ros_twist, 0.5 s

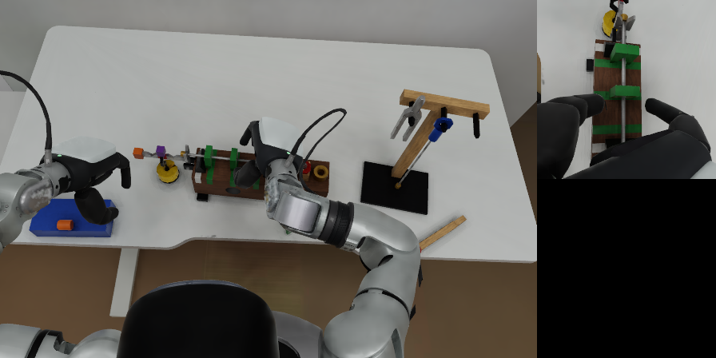R 399 -23 141, 29 46 -84, 96 -14 25, 43, tips -10 81 195, -13 142 197, -17 98 120, -37 101 116, -58 102 120. L 313 205 144, -7 -19 -98, 95 -30 -1, 44, tips -6 74 201, -4 133 205, 5 92 125, 26 97 121, 46 100 126. Camera -22 -13 868, 45 -7 -89, -5 -100 5

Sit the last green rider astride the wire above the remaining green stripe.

right_twist: {linear: {x: -0.087, y: -0.082, z: -0.020}, angular: {x: -0.25, y: -0.05, z: 0.26}}
right_gripper: {position: 0.050}
right_thumb: {thumb_x: 0.000, thumb_y: 0.000, thumb_z: 0.000}
right_index: {index_x: 0.000, index_y: 0.000, index_z: 0.000}
right_middle: {middle_x: 0.000, middle_y: 0.000, middle_z: 0.000}
right_ring: {ring_x: 0.000, ring_y: 0.000, ring_z: 0.000}
right_little: {little_x: 0.000, little_y: 0.000, little_z: 0.000}
left_twist: {linear: {x: 0.000, y: 0.000, z: 0.000}, angular: {x: 0.00, y: 0.00, z: 0.00}}
left_gripper: {position: 0.050}
left_thumb: {thumb_x: 0.000, thumb_y: 0.000, thumb_z: 0.000}
left_index: {index_x: 0.000, index_y: 0.000, index_z: 0.000}
left_middle: {middle_x: 0.000, middle_y: 0.000, middle_z: 0.000}
left_ring: {ring_x: 0.000, ring_y: 0.000, ring_z: 0.000}
left_little: {little_x: 0.000, little_y: 0.000, little_z: 0.000}
